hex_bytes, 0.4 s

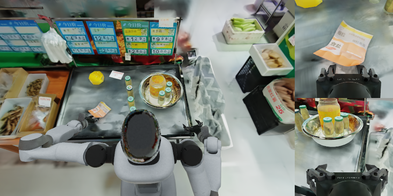R 295 1153 485, -25 59 77, 95 0 31, 102. L -486 1303 601, 21 76 62, 95 0 -32, 57. Camera 1324, -2 85 52, 100 2 0

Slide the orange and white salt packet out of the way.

800800800800800800000A90807A35800800800746
